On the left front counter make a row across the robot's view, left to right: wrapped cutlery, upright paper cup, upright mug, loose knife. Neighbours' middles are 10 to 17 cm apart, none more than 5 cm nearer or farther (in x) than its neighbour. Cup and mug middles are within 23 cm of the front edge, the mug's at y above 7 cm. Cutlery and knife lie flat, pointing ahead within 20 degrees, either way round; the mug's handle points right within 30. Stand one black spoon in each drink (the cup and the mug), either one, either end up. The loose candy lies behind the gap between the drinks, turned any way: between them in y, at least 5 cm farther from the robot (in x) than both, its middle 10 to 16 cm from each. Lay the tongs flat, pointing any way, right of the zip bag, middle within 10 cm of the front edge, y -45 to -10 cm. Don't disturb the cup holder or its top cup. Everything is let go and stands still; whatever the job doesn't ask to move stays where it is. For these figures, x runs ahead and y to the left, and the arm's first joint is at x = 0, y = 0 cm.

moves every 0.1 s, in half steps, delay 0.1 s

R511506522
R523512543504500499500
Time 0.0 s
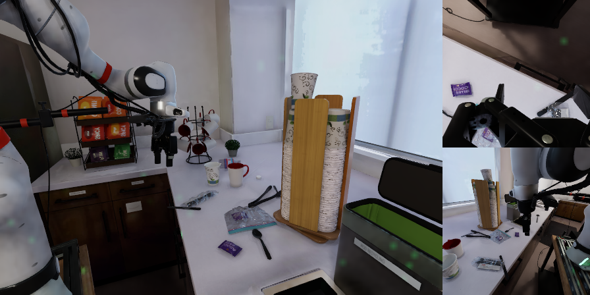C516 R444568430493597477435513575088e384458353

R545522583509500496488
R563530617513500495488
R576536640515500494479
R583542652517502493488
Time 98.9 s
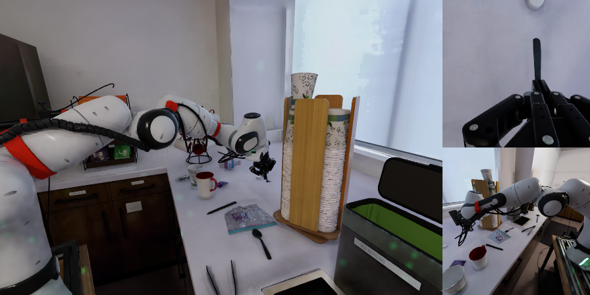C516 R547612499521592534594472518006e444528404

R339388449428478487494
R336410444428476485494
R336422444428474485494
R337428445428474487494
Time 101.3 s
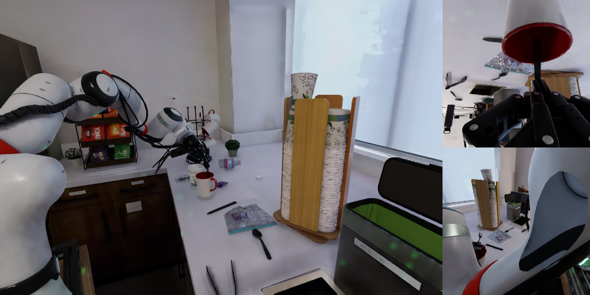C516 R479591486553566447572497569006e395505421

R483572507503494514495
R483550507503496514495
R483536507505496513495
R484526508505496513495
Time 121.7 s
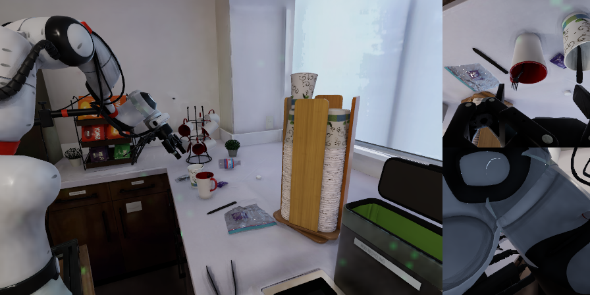C516 R451578490555583492509503600088e396471390

R469466433507498502500
R475468452507500502500
R482478475509500501500
R487486490507500502500
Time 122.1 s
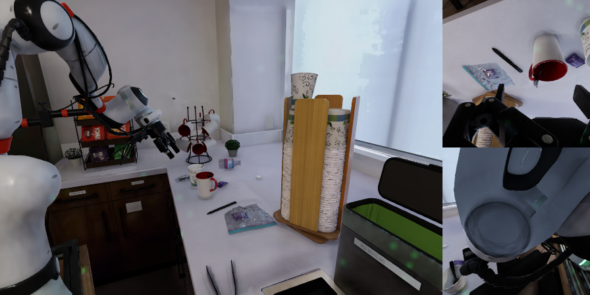C516 R447573478554584492509504600088e393465379

R492492501506500500500
R495496508506500500500
R496498512506500500500
R497496514506500500500
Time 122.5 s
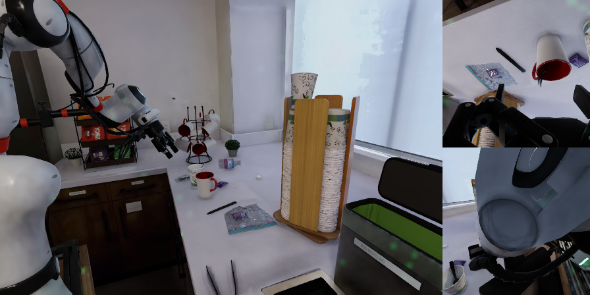C516 R446572476554584493508503600088e393464376

R498496511506500500500
R501496508
R501496504
hold
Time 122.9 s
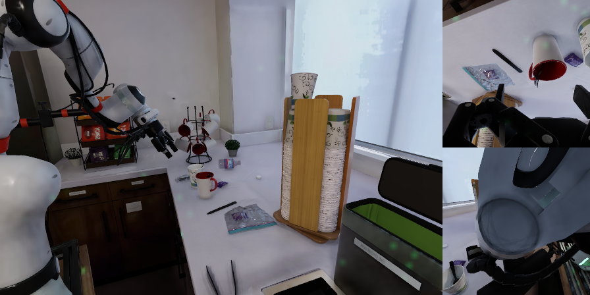C516 R445572478554584495508501600088e392463376

hold
hold
hold
hold
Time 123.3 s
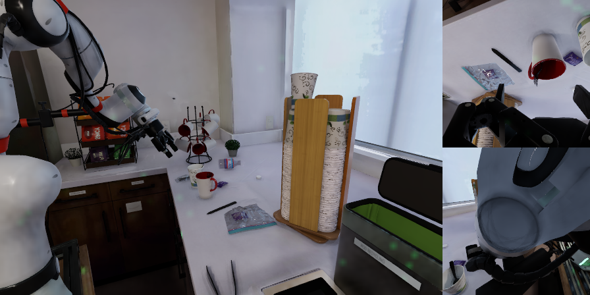C516 R445572478554584495509500600088e392463376

hold
hold
hold
hold
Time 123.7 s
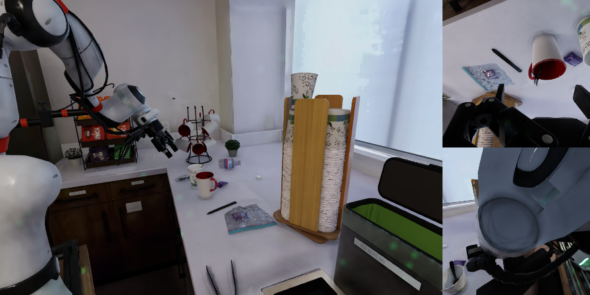C516 R445572478554584495508500600088e392463376

hold
hold
hold
hold
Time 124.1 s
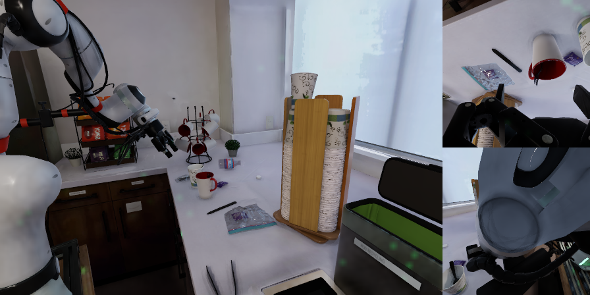C516 R445572478554584495508500600088e392463376

hold
hold
hold
hold
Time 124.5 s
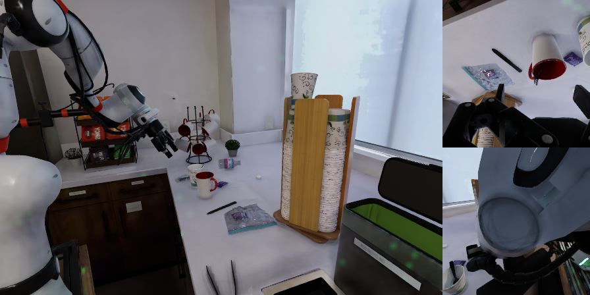C516 R445572478554584495508500600088e392463376

done
